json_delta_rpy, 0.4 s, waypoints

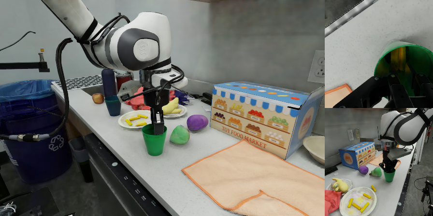R 488 34 55, 0 0 -100, 60 80 0, 21. Camera 163 -340 351, 63 68 -37, 73 -69 -2

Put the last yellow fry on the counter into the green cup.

{"arm": {"position": {"x": 8.2, "y": 12.4, "z": 74.5}, "grip": 0.23}}
